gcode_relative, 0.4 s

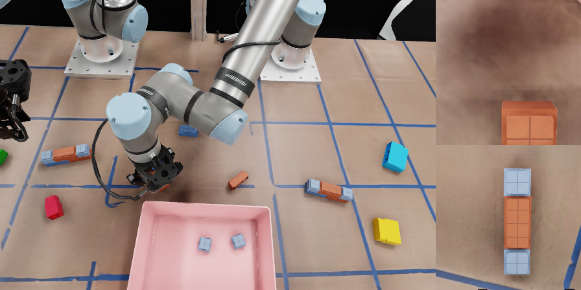R 468 -420 181, 0 0 -100, 97 24 0, 50. L 539 -111 39, 0 1 -100, 65 -76 -1, 32. Camera 812 19 714, -49 6 -87, 2 100 6

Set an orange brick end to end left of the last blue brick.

T2 G91 G1 X0.3 Y-0.4 Z-0.3 A0.0 B0.1 C-0.2 S0.0
